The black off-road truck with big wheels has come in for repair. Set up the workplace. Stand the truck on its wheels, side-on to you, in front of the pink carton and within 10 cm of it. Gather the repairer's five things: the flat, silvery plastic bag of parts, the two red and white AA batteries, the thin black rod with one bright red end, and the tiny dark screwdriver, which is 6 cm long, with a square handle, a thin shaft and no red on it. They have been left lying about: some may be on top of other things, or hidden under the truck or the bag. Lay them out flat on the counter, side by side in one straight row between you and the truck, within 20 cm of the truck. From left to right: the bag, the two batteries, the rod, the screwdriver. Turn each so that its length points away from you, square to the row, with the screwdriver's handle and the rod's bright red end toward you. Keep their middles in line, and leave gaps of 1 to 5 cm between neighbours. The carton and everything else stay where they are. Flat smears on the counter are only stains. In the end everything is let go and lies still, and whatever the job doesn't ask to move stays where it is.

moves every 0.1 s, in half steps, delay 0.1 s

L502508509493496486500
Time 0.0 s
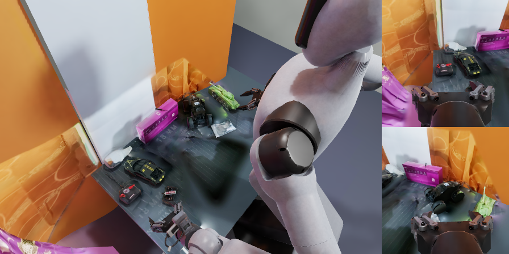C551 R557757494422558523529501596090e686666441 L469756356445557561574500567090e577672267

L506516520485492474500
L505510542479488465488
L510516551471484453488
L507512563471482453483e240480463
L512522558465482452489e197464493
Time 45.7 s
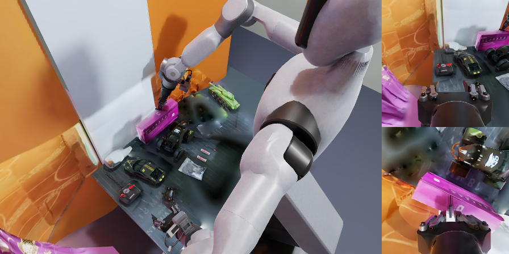C551 R460767491469595508478501402019e548633492 L469756356445557561574500568059e502633267

R496504501500500500481
R498500500502500500481
R497498495500500500490
R497500493500500500494
R497498495500500502494
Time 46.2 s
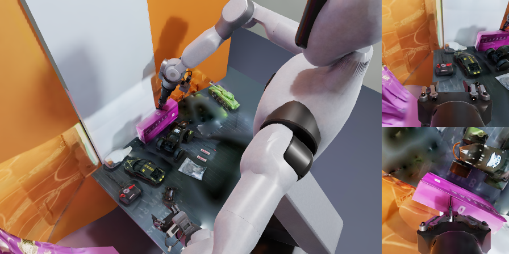C551 R460768491469595508477501403006e549634492 L469756356445557561574500568059e502633267

R497498497500500502494
R500474500
R500450502
R497440503
R498446500
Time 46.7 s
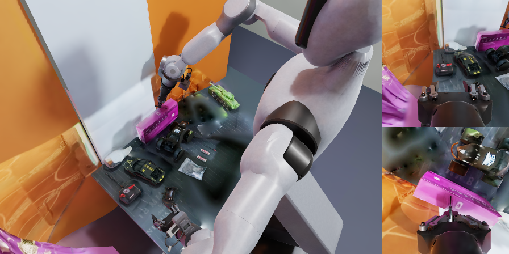C551 R459762491469595508478501403006e550631493 L469756356445557561574500568059e502633267

R502470500
R500488500
hold
hold
hold
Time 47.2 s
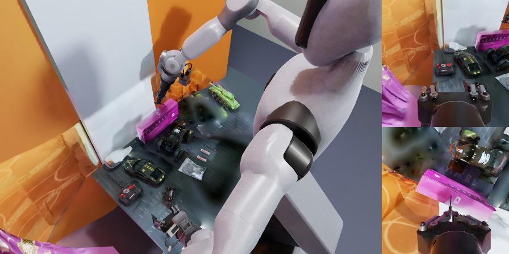C551 R459757491469595508478501403006e551627495 L469756356445557561574500568059e502633267

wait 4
R522506490494510491494
R547512479488522481494
R573516464481534472494
R593522454477542464494
R598524451480546461494
R598524453484546460494
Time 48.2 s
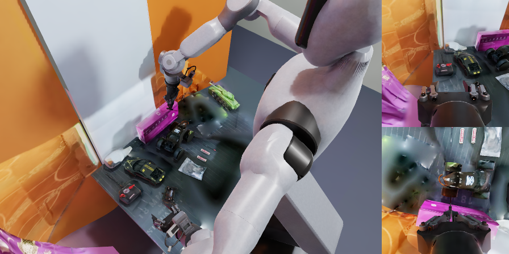C551 R477761483494600499450496414006e552629495 L469756356445557561574500568059e502633267

R587522455489550463494e502536500
R578520459495554466494e507540506
R560516468499560475494
R543514479506562483494
R537512481511562488494
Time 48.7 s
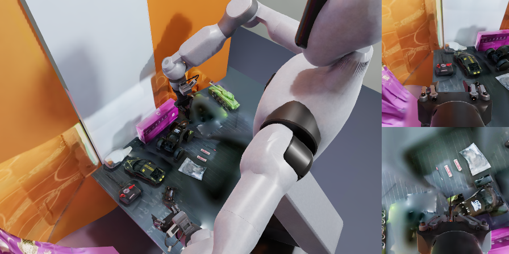C551 R499766473520597489411513456006e553636496 L469756356445557561574500568059e502633267

R535514481510562490494
R533514480510564490494e525526516
R532516484513564488494e527530516
R531518478510562490494
R531520478510562490494
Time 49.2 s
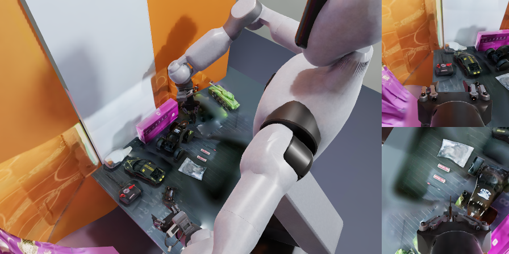C551 R507769469522597488404524516006e558640499 L469756356445557561574500568059e502633267

R532520482513564488494
R531520480513562488494
R529520480512562490494
R530522482512562490494
R536520502521564486494e410398442
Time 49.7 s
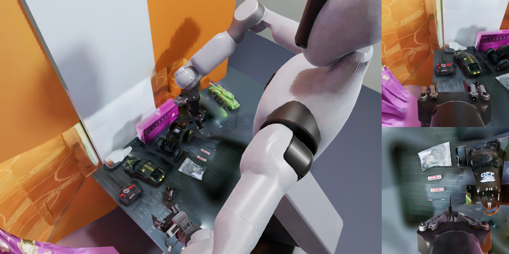C551 R514774462523596482430529565006e558640498 L469756356445557561574500568059e502633267

R541522509524572483494e414414435
R547526510526578481494e429438438
R545526510528582481495e449460452
R548526506526582481495e473484474
R547524500524578483495e490500490
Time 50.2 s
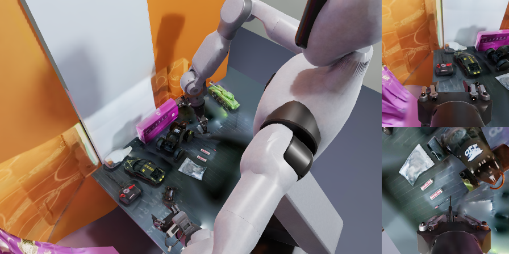C551 R520778461524596483476523594006e546629490 L469756356445557561574500568059e502633267

R546526493522572484495
R542528486517564485495
R538542486515560485495
R533554489515558487495e568594553
R522556494510534492495e578606555
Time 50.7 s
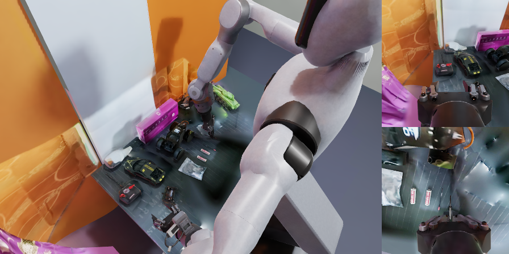C551 R530786459526595484539504592006e546633490 L469756356445557561574500568059e502633267

R507552485500518498495
R492536490
R498524498e525542507
R496516499e534540513
R497512495
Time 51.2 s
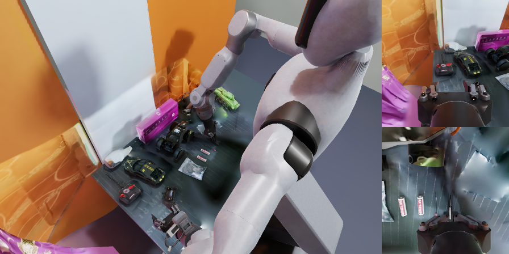C551 R532796458527595484550500587006e556650496 L469756356445557561574500568059e502633267

R497506497500502502514
R498502502500500500512
R500502500500500500509
hold
hold
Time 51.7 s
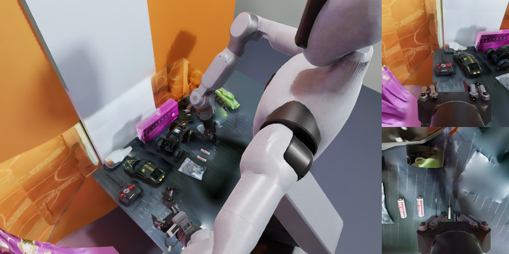C551 R532797458527595484550501586017e559652497 L469756356445557561574500568059e502633267

hold
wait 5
R496474501
R493450505
R487418493504500509507e545460538
R493402476509500516507e564458546
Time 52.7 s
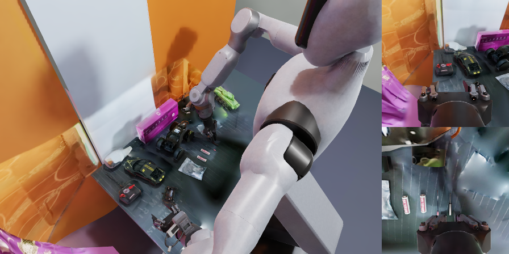C551 R530789459525596487550499586019e561647499 L469756356445557561574500568059e502633267

R494400440511500527520
R493404425515498534516
R501410416515496534525e539496518
R503414417517496534517e527518510
R507434428511498525517
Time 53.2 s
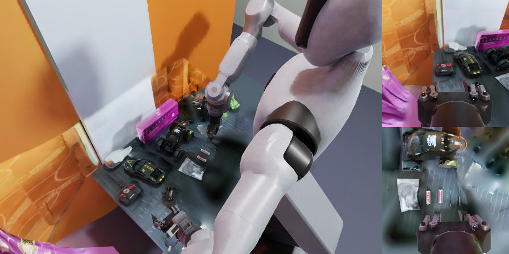C551 R527768446498600502551499586046e571641506 L469756356445557561574500568059e502633267

R508452444507496516509
R501478478504498509505
R502492490e506508501
Re509508504
hold
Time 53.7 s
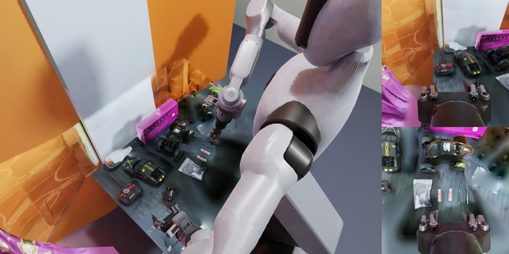C551 R528760437487599506549501587059e570643506 L469756356445557561574500568059e502633267

hold
hold
hold
hold
hold
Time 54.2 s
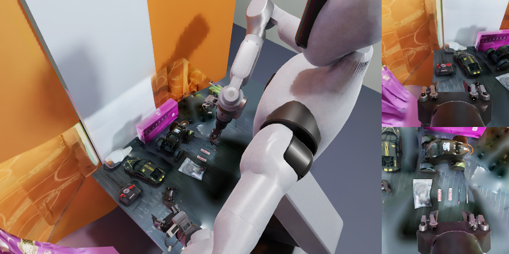C551 R528760437488599506550501587059e571643506 L469756356445557561574500568059e502633267

hold
hold
hold
hold
hold
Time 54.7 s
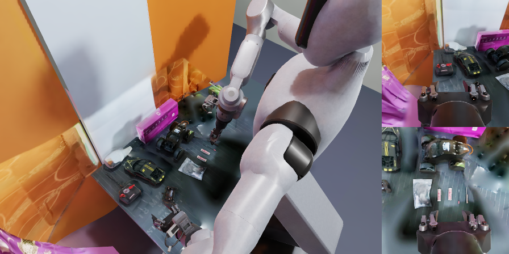C551 R528760437488599506550501587059e571643506 L469756356445557561574500568059e502633267

hold
hold
hold
hold
hold
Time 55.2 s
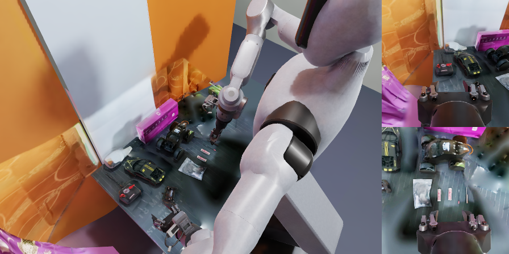C551 R528760437488599506550501587059e571643506 L469756356445557561574500568059e502633267

done
